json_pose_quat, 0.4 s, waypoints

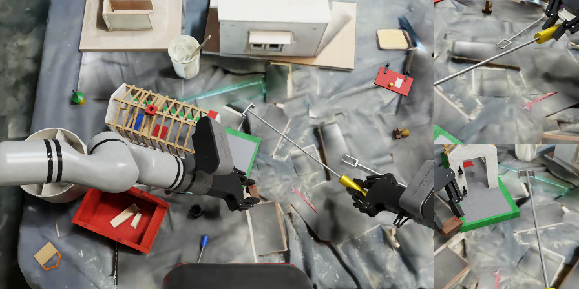R 280 -268 81, 41 50 -76, 77 -64 0, 18. L 276 -56 68, 0 -68 -74, -97 -19 17, 35. Camera 108 2 853, 32 1 -95, 0 -100 -1
{"right": {"position": [0.280, -0.268, 0.081], "rotation": [0.149, -0.849, -0.399, -0.314], "gripper": 0.018}, "left": {"position": [0.276, -0.056, 0.068], "rotation": [0.287, 0.738, -0.568, 0.223], "gripper": 0.035}}

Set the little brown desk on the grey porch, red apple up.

{"right": {"position": [0.280, -0.269, 0.081], "gripper": 0.000}, "left": {"position": [0.257, -0.051, 0.053], "rotation": [0.353, 0.640, -0.633, 0.254], "gripper": 0.029}}
